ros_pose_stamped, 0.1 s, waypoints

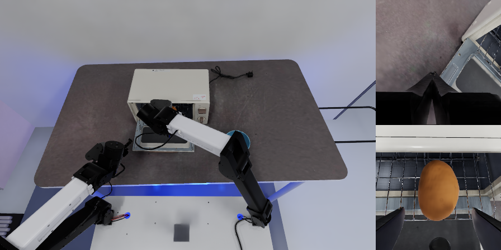R 380 57 148, 68 -6 -73, -6 -100 2, 77. L 256 259 117, 76 12 -64, 49 -74 45, 0. Camera -108 -38 865, 54 1 -84, 0 -100 -2
right_pose: {position: {x: 0.3800, y: 0.0572, z: 0.1483}, orientation: {x: 0.930, y: -0.024, z: 0.366, w: 0.023}}
right_gripper: {position: 0.0772}
left_pose: {position: {x: 0.2556, y: 0.2587, z: 0.1172}, orientation: {x: 0.838, y: 0.343, z: 0.412, w: 0.099}}
left_gripper: {position: 0.0000}

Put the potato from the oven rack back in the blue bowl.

right_pose: {position: {x: 0.4138, y: 0.0573, z: 0.1297}, orientation: {x: 0.929, y: -0.015, z: 0.369, w: 0.018}}
right_gripper: {position: 0.0783}
left_pose: {position: {x: 0.2556, y: 0.2587, z: 0.1165}, orientation: {x: 0.837, y: 0.346, z: 0.412, w: 0.098}}
left_gripper: {position: 0.0004}
